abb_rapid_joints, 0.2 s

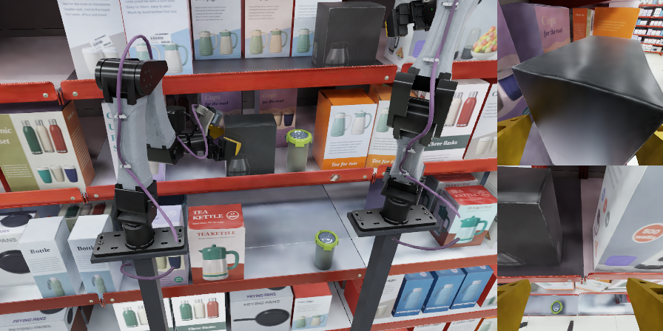R joints -40 57 103 -84 -32 -25, 188 -355 421, 85 -3 -52, 0 -100 5, 93. L joints -20 100 21 65 46 9, 292 76 102, 38 -91 -16, -92 -39 2, 92. Camera -638 152 607, 83 -12 -54, -14 -99 1
T_ROB_R: MoveAbsJ [-39.8,56.9,102.9,-83.6,-31.7,-25.4], vmax, fine, tool0;
T_ROB_R: g_MoveTo 93.0;
T_ROB_L: MoveAbsJ [-20.0,99.5,20.9,65.2,46.3,8.5], vmax, fine, tool0;
T_ROB_L: g_MoveTo 92.3;

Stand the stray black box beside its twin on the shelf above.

T_ROB_L: MoveAbsJ [-19.9,100.3,21.7,64.4,48.6,9.5], vmax, fine, tool0;
T_ROB_L: g_MoveTo 93.0;
